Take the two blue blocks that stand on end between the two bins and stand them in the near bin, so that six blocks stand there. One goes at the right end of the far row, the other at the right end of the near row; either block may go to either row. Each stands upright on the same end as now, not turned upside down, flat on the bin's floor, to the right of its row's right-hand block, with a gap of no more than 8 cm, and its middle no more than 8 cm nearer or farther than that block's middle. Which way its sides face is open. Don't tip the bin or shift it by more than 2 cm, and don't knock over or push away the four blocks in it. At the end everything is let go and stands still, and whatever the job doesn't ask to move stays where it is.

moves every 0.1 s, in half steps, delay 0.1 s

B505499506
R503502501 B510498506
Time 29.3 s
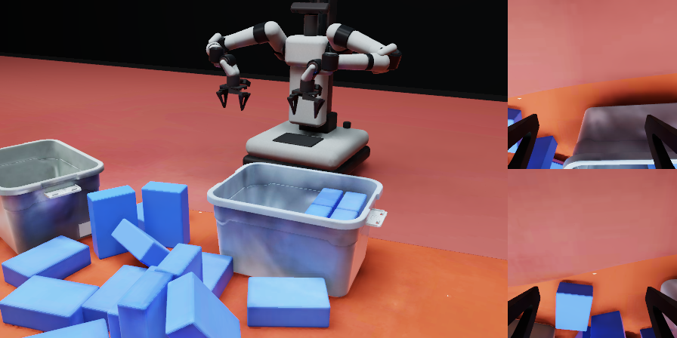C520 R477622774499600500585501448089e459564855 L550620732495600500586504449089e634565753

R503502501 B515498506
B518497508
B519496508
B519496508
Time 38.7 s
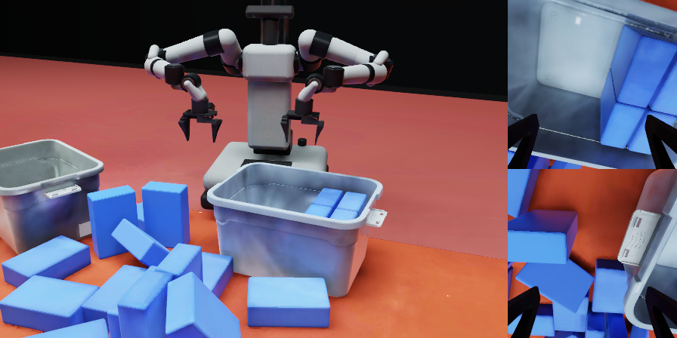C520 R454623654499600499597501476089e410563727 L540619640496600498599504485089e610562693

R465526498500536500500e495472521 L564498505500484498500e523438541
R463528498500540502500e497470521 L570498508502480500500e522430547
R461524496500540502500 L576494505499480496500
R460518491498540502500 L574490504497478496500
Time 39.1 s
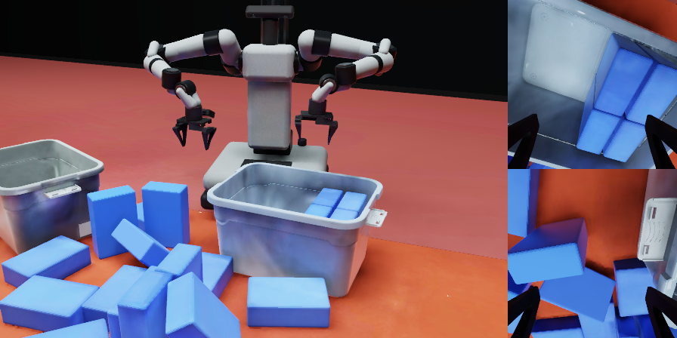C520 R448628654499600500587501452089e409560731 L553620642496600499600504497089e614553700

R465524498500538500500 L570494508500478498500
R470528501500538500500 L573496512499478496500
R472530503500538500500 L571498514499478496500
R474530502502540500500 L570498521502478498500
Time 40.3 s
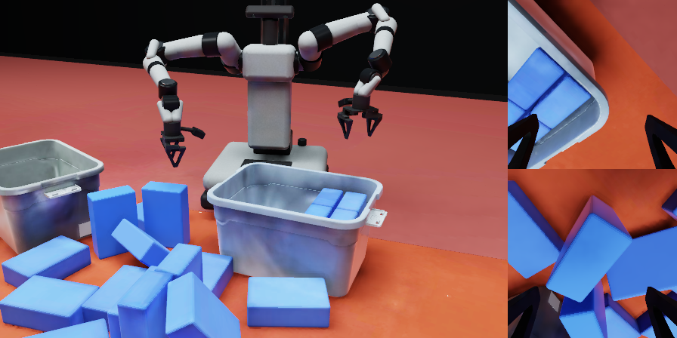C520 R430642652498600499524500403089e408560735 L590618655498600500591502542089e611525725

R480536501500538498500 L568496531499478496500
R480540501502540498500 L567494535499478496500
R484540501502538498500 L563494534500478498500
R492528501502524498500 L542494521498486498500
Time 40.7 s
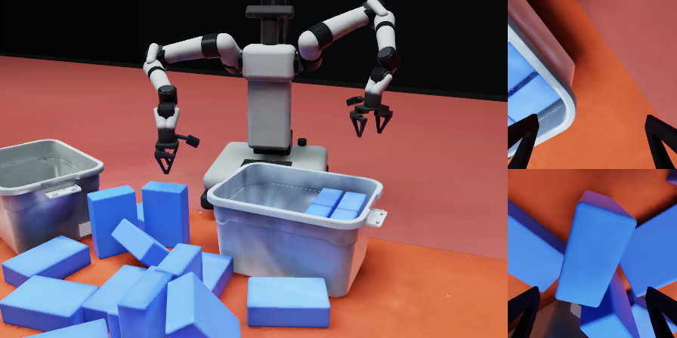C520 R425648651498600500498499400089e408563734 L601618662498600500584501555089e608520730

R496526503500520498500 L534496519500490498500
R494526501500522498500 L530498521500490498500
R492530503502522500500 L534498523500488498500
R496526503502516498500 L530496519500490498500
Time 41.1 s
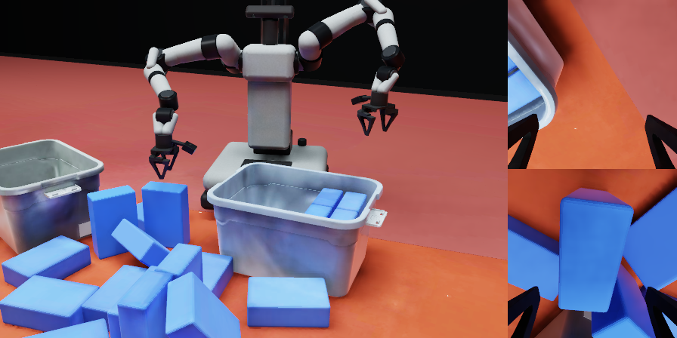C520 R423652651499600500484499401089e408566733 L606618666499600501580501560089e606518733

R500516500500510498500 L520496509
R498516502500508500500 L515498508
R500518500500506500500 L515498508498496500500
R500520500502506500500 L518498511
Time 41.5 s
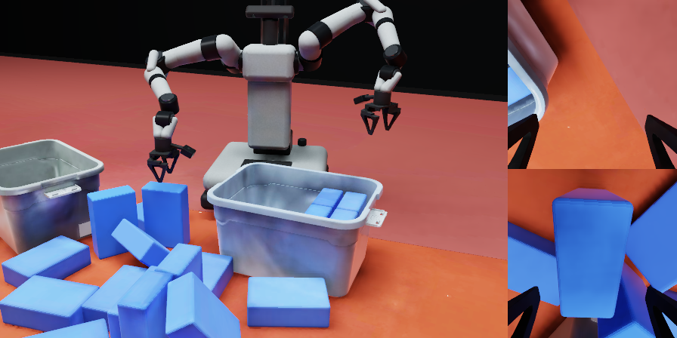C520 R423655651499600499480499402089e408568733 L609618667499600500578501563089e605517734

R498520502502506500500 L518498511
R496518503500506500500 L516498510500496498500
R496520503500506500500 L516498510
R498516502 L511496506
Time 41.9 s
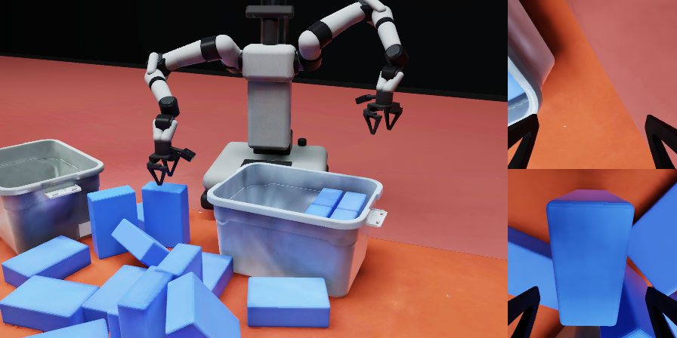C520 R422657651500600500477499403089e409570732 L611618669499600500577501564089e605517735

R500510502 L509496503
R500504500 L506498501
R498504500 L507498503
R498504500 L506498501
R500504500 L504498501
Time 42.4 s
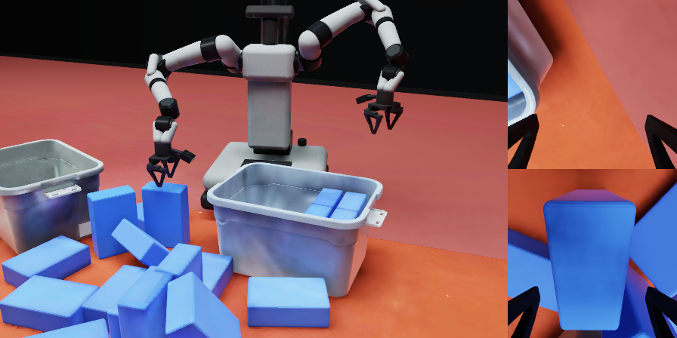C520 R422658651500600500476500403089e409571732 L611618669500600500576500564089e605516735

hold
hold
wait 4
R495508505
R489516508500502500500
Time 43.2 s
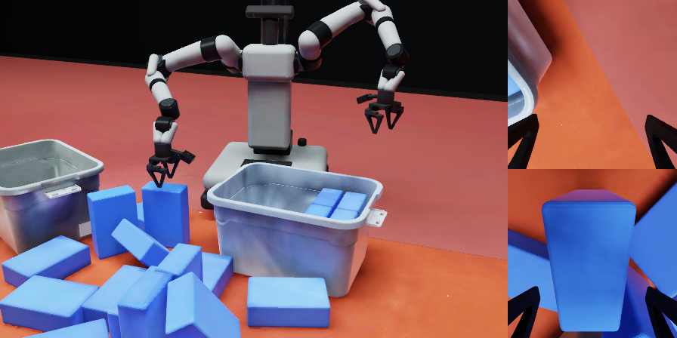C520 R422659651499600499476499403089e409572732 L612618670500600499576500565089e604516736

R491528510
R497534505
R502538500
R508540499
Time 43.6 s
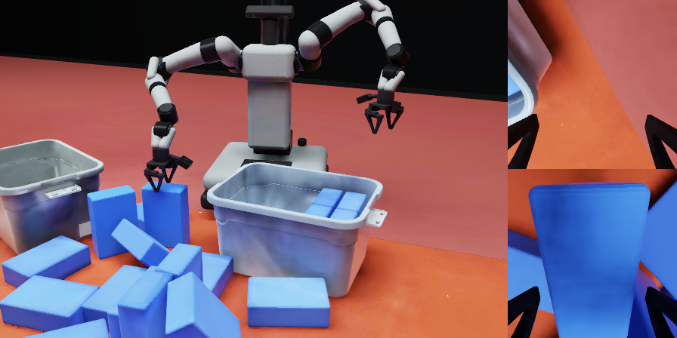C520 R420665652499600500474499404089e409574732 L612618670500600499576500565089e604516736

R506534499
R506528501
R506520499
R506514499
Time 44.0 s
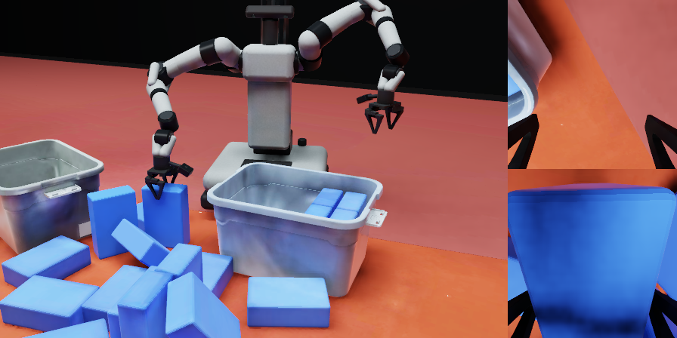C520 R420671652499600500474499404089e410578731 L612618670500600499576500565089e604516736

R504506499500498498460
R504502497500498498460
R502500498500498500460
R502498498500498500460
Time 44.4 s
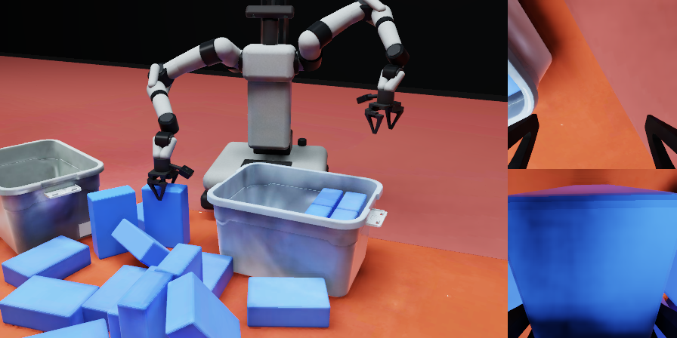C520 R421672652499600500474500403067e410579731 L612618670500600499576500565089e604516736

R502498498500498500460
R502498498500500500460
R502480500
R502460500
R502422500
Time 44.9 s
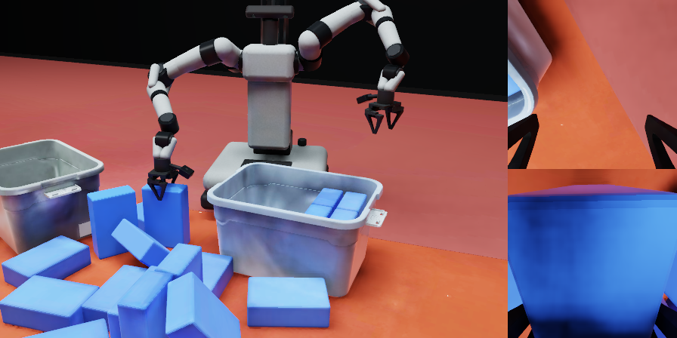C520 R422671653500600501475500403067e410577731 L612618670500600499576500565089e604516736

R497386494
R492368489
R490370489
R493388493
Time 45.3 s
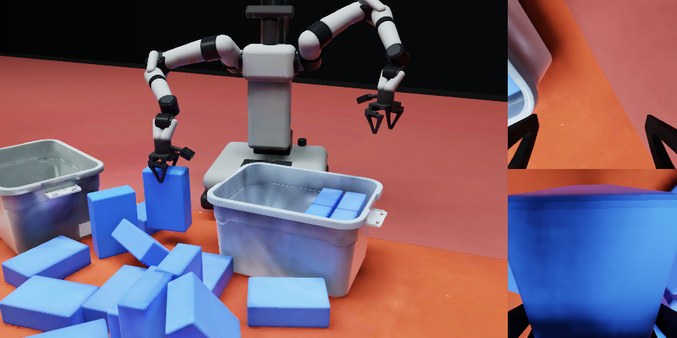C520 R422651653500600501475501403067e408566734 L612618670500600499576500565089e604516736

R495402495
R495440497
R497470496
R500490500
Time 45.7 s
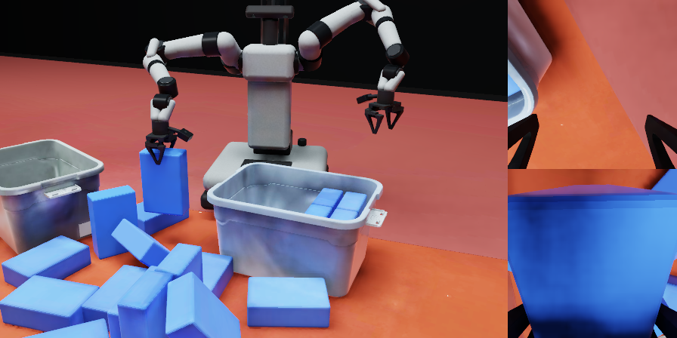C520 R421639653499600500475500403067e408558736 L612618670500600499576500565089e604516736

R502490500
R502492502
R502492500
R500492498
R500492498
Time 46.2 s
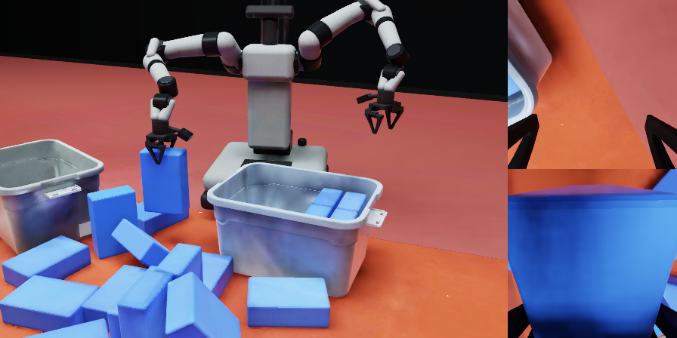C520 R421639653499600501474501403067e408557736 L612618670500600499576500565089e604516736

R500494498
R500496498
hold
hold
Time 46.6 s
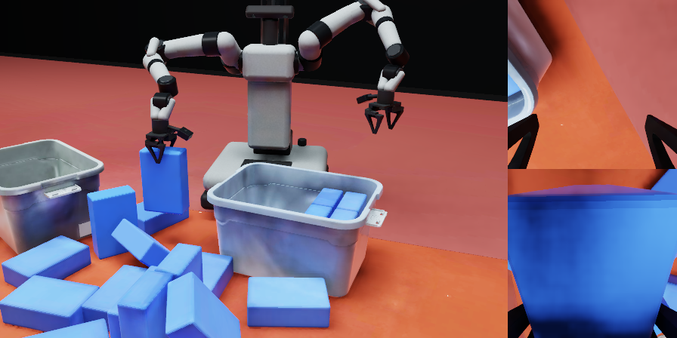C520 R421638653499600500474500403067e408556736 L612618670500600499576500565089e604516736

R500472500
R502444500
R509408490
R516390485498502500490
R539392479498504500490
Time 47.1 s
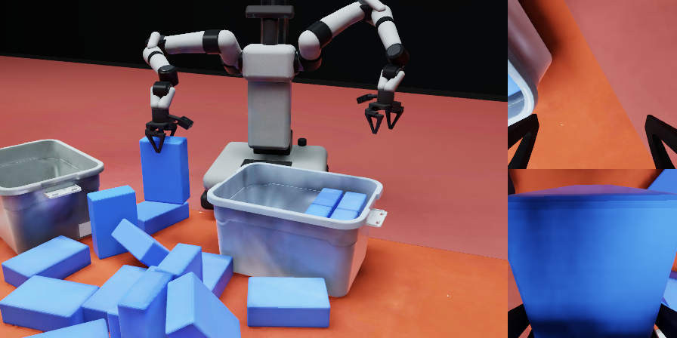C520 R423623652500600501474501404067e409552736 L612618670500600499576500565089e604516736

R552398473
R577416463498502500490
R588426455
R586448457498500498490e526486437
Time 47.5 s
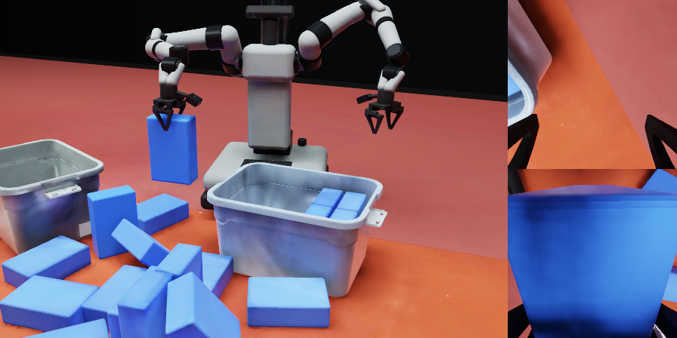C520 R433607647499600501469501405067e410549732 L612618670500600499576500565089e604516736

R579468464e531474442
R562466461496502501490
R541468467494500501490
R546486474498500500490
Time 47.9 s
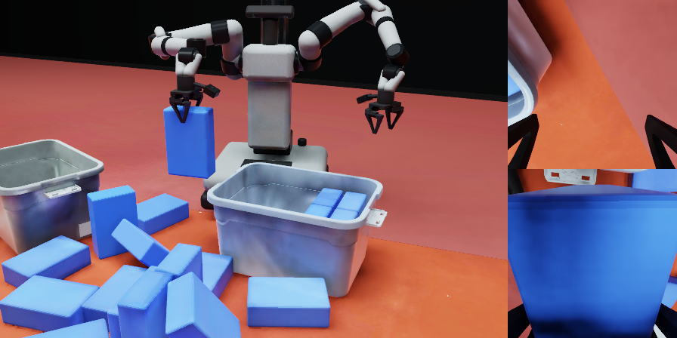C520 R449598640500600499470499405067e416546720 L612618670500600499576500565089e604516736

R553496475502504502490e535478454
R569490466500502500490e545470444
R550480471
R546484470496500501490
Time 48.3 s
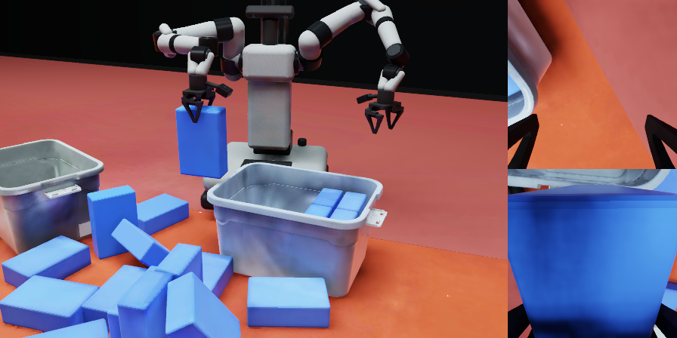C520 R459597636501600501468501405067e422544711 L612618670500600499576500565089e604516736

R552498471500504502490
R572498468e554480446
R555496479e541474467
R548492474496502501490
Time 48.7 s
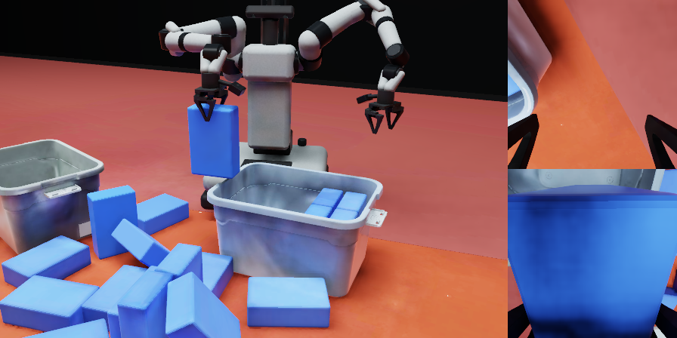C520 R470596632501600502467502406067e429542703 L612618670500600499576500565089e604516736

R551498467496506503490
R569504464
R551502479e548482472
R547504478500500500490e549478476
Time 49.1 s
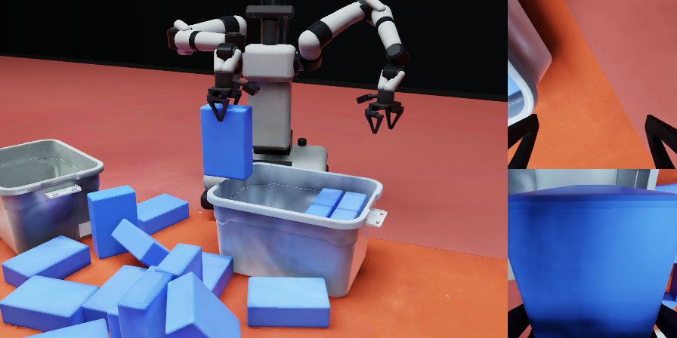C520 R480596626501600501464501407067e438540696 L612618670500600499576500565089e604516736

R552502469
R571506462498502502490
R556506481
R549510480
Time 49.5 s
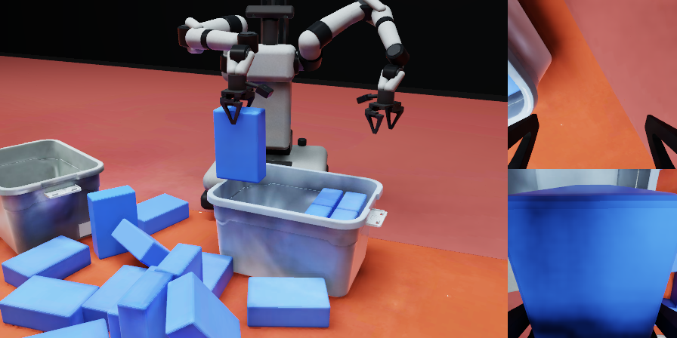C520 R491596621501600501463501407067e448538691 L612618670500600499576500565089e604516736

R548518474e561496476
R564524467500502502490e576498471
R552514481
R550520482
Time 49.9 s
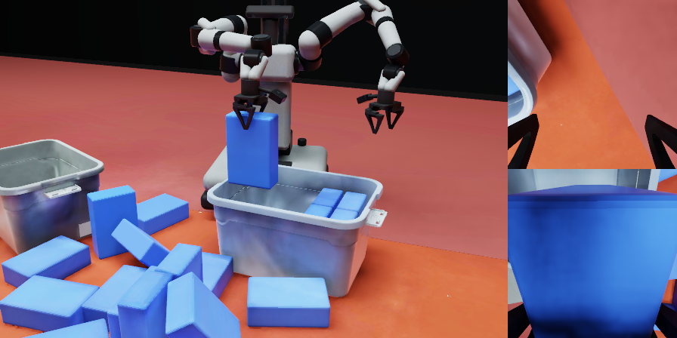C520 R499599617501600501460502409067e458538686 L612618670500600499576500565089e605516736

R548532474498500502490
R560544470
R548534486500498500490
R537542488e541518489
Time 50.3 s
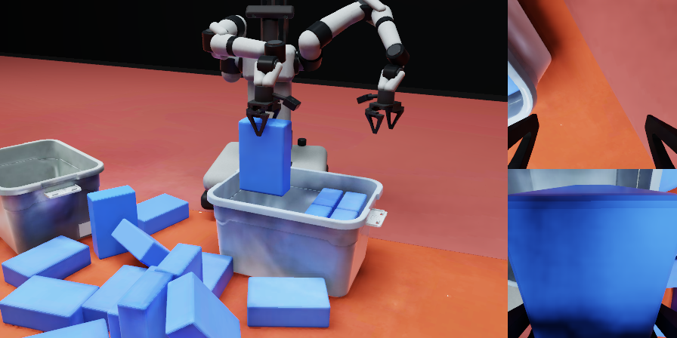C520 R510605613500600502460502409067e469542682 L612618670500600499576500565089e605516736

R529556481e541526489
R536570482500502500490
R532552495
R518556497
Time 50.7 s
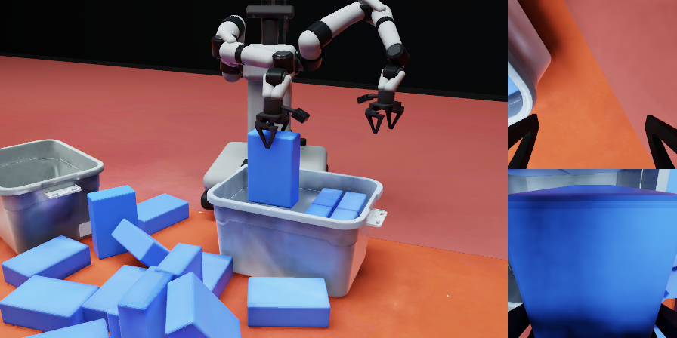C520 R515613610500600501458501409067e476547680 L612618670500600499576500565089e605516736

R507562493
R505580493
R508562501
R506556499
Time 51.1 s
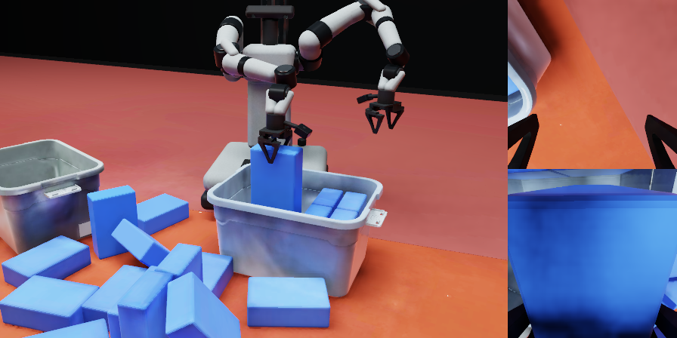C520 R516627610501600502458502409067e478555679 L612618670500600499576500565089e605516736

R501564496
R504580497
R503562504
R504556501
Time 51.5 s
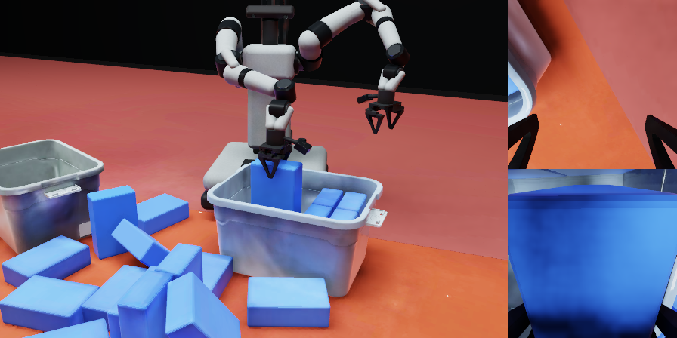C520 R516638610500600502457502410067e479562678 L612618670500600499576500565089e605516736

R506562497
R506578499
R503560506
R507556503
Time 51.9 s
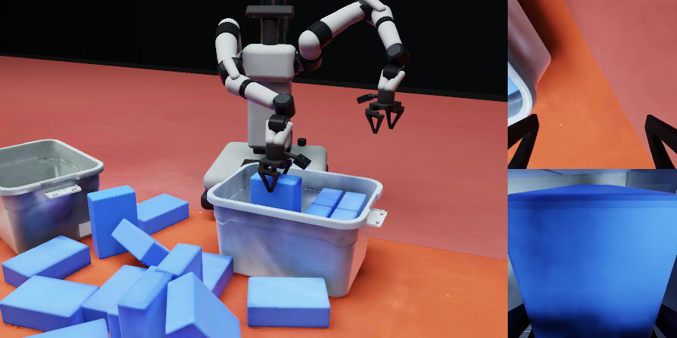C520 R515650610500600502457502410067e482568678 L612618670500600499576500565089e605516736

R508562497
R510568500
R508560509
R509546503
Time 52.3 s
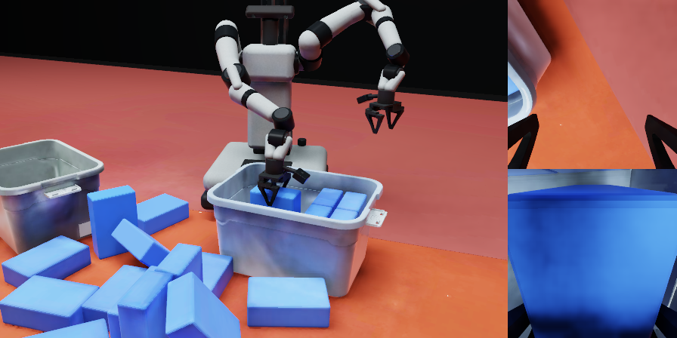C520 R515661609500600502457502410067e486573678 L612618670500600499576500565089e605516736

R510536498
R511534502
R511530504
R507526503
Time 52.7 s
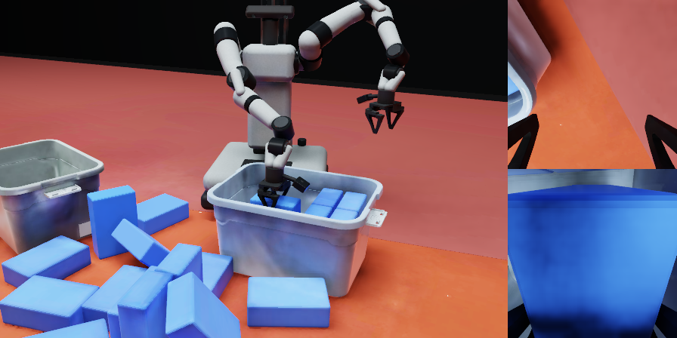C520 R516666608500600501457501409067e489575679 L612618670500600499576500565089e605516736

R507518503
R509516503
R509518503
R507520503e498522502
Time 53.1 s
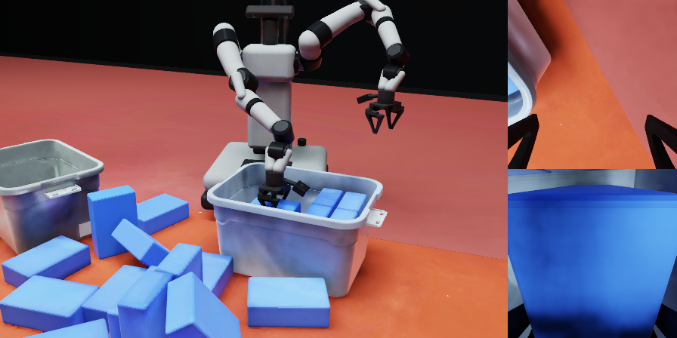C520 R515668608500600499458499409067e491577679 L612618670500600499576500565089e605516736

R507522507e496526503
R509516507
R505508503
R502504502
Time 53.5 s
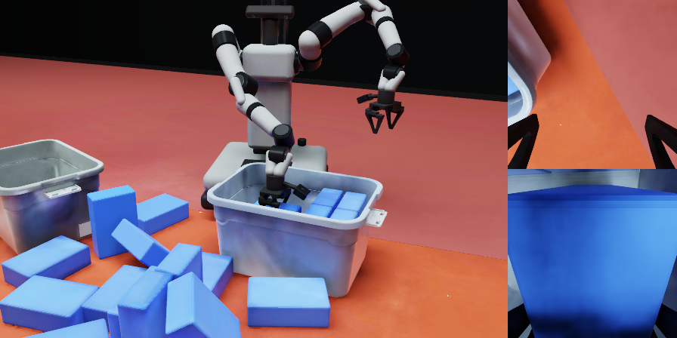C520 R516671608500600500458500409067e490580679 L612618670500600499576500565089e605516736

R505504503
R507506505
R507506505
R505502503
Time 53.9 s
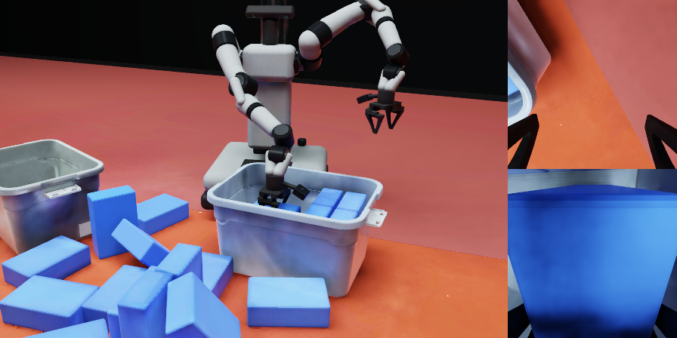C520 R516671608500600500458500409067e490580679 L612618670500600499576500565089e605516736

hold
hold
hold
hold
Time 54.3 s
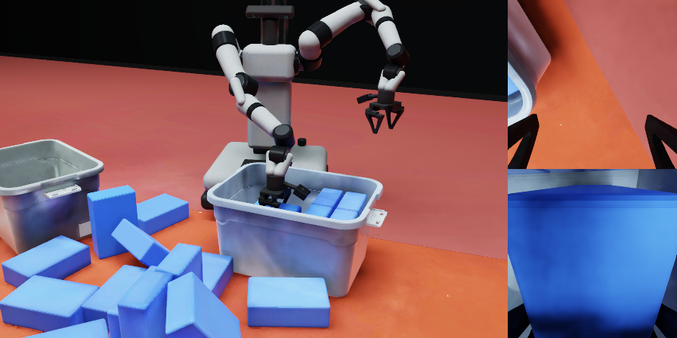C520 R516671608500600500459500409067e491580679 L612618670500600499576500565089e605516736

R500500500500500500524
R500500500500500500524
R500500500500500500522
R498500498500500500505
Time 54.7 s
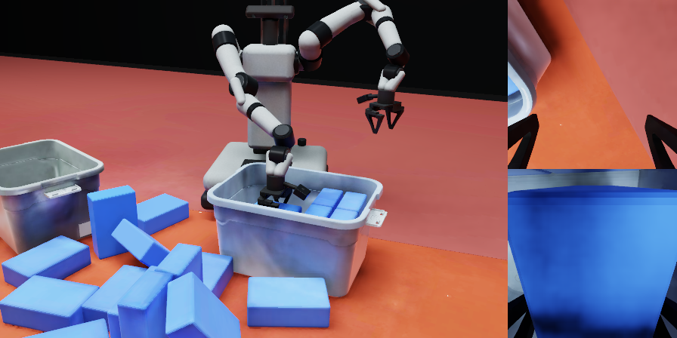C520 R516671608500600500458500409089e491580679 L612618670500600499576500565089e605516736

hold
hold
hold
R500474500
R500450500
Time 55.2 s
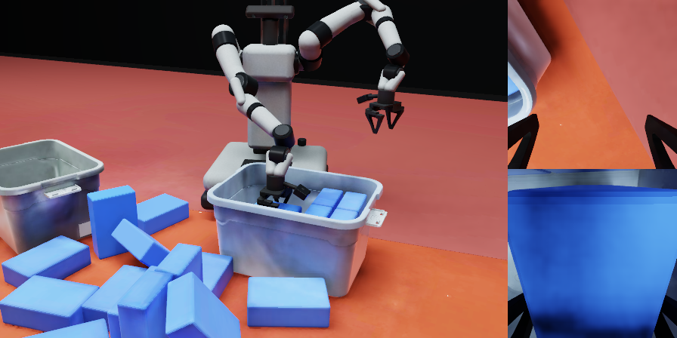C520 R518671610502600502459503409089e489578679 L612618670500600499576500565089e605516736

R492406489
R483382484495500505500
R465382496497494505500
R447390500499488504500
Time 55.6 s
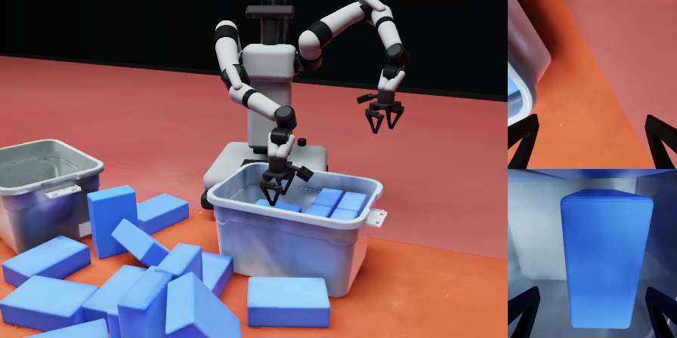C520 R518651610502600500462501407089e479570679 L612618670500600499576500565089e605516736

R412414508499486504500
R387430512499486506500e381452517
R389462516501488504500
R401482512499488504500
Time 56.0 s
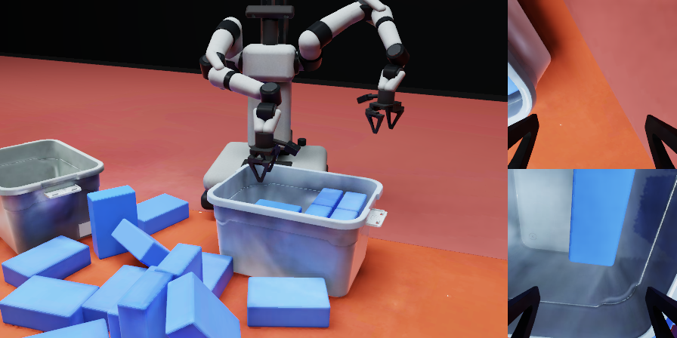C520 R505637612501600501471501404089e463562680 L612618670500600499576500565089e605516736

R413492516499488504500
R447492513500492502500
R447494511500492502500
R440498516500488502500
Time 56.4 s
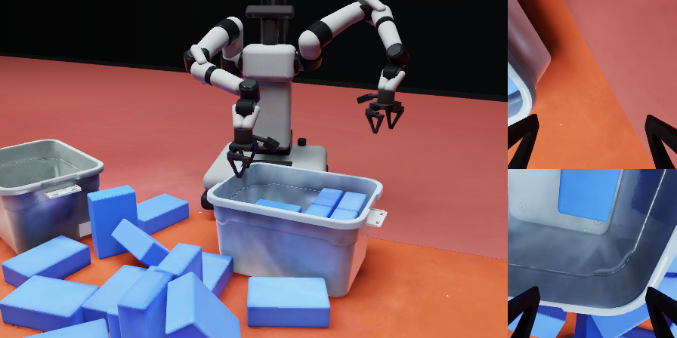C520 R490635614498600500480499402089e449558685 L612618670500600499576500565089e605516736

R422500519500488502500
R437500512
R443498511500492502500
R444498517500486500500
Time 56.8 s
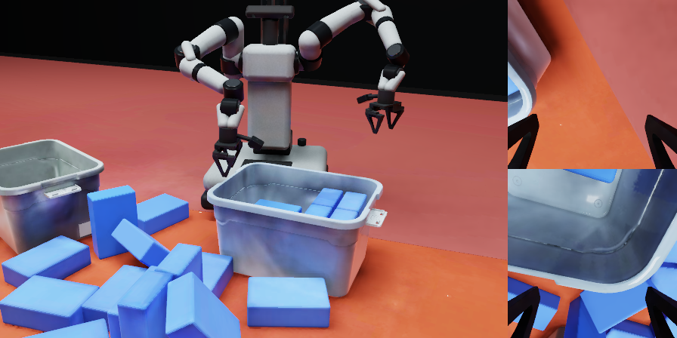C520 R479636617497600500485499401089e442556690 L612618670500600499576500565089e605516736

R424498518500486502500
R435500513501494504500
R443498511500492502500
R444496515500484502500
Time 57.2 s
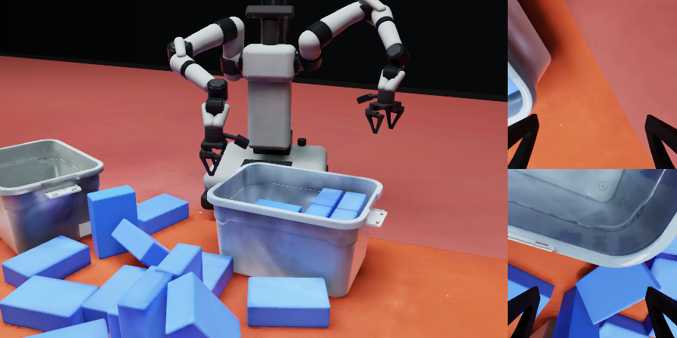C520 R468636620498600500495500400089e434553696 L612618670500600499576500565089e605516736

R420498519501486504500
R437500512501494504500
R443498513500492502500
R442498516500486500500
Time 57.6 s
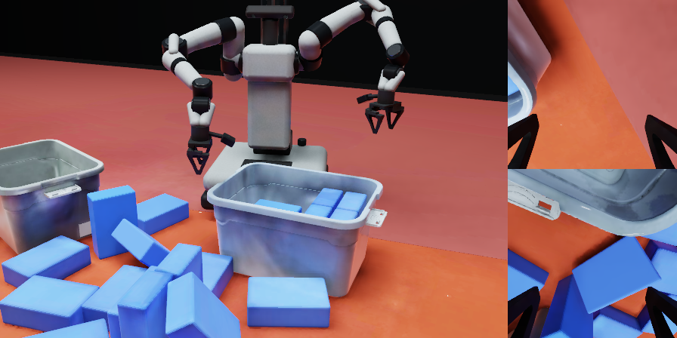C520 R457635622497600500504500400089e429550702 L612618670500600499576500565089e605516736

R416498520499486504500
R437500514499492504500
R443500513500492502500
R437498512500488502500
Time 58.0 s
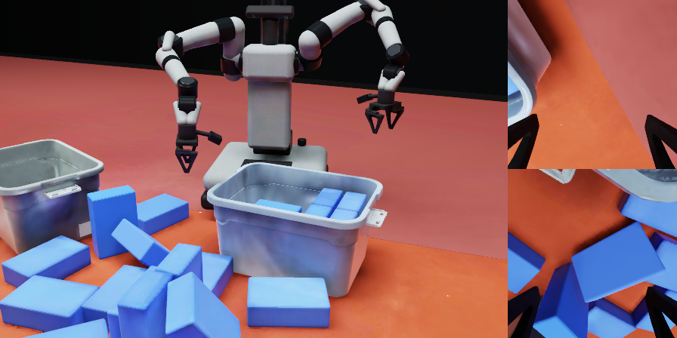C520 R446635625496600500513501401089e425549707 L612618670500600499576500565089e605516736

R415500516499488504500
R435500513498494502500e478504526
R443500511498494502500e480504526
R440504516500488500500
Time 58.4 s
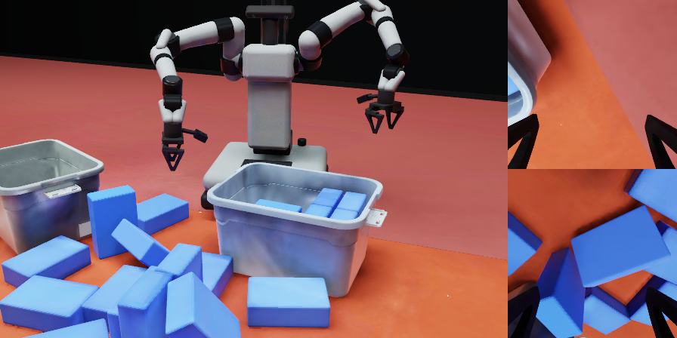C520 R433634627494600498520499402089e422548711 L612618670500600499576500565089e605516736

R427506522502486502500
R437502514
R441502514498494502500
R439504514498488500500
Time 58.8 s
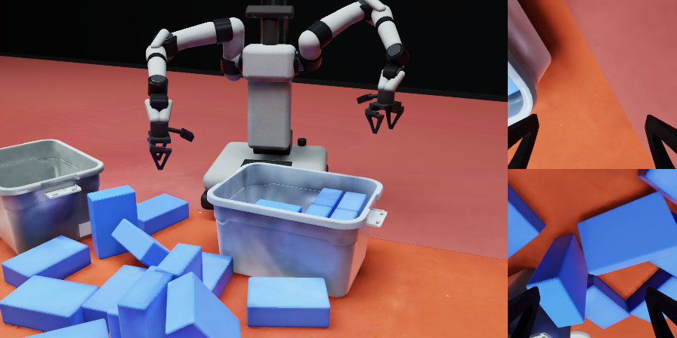C520 R422635630494600499529501404089e419548715 L612618670500600499576500565089e605516736

R420506517498488500500
R436506517
R446510515500494502500
R443514513500488500500
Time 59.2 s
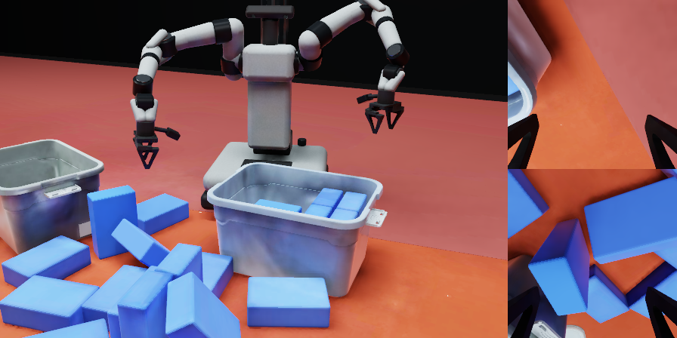C520 R410635633493600498535501406089e418549717 L612618670500600499576500565089e605516736

R426518516498488502500
R450516514500494502500
R456522513500492500500
R445528511498488500500
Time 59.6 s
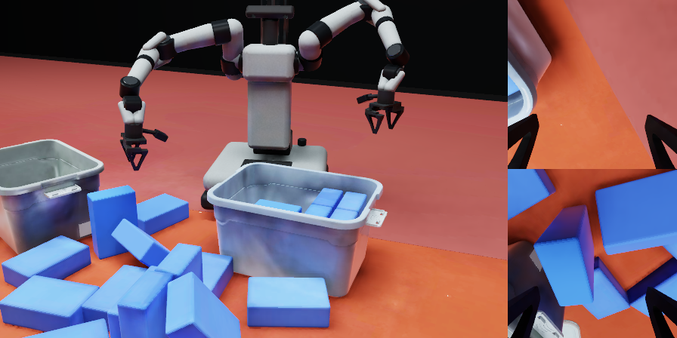C520 R399638635492600497543501410089e417552716 L612618670500600499576500565089e605516736

R432538517500490500500
R460532517502494500500
R475540508500492500500
R480546501498488498500
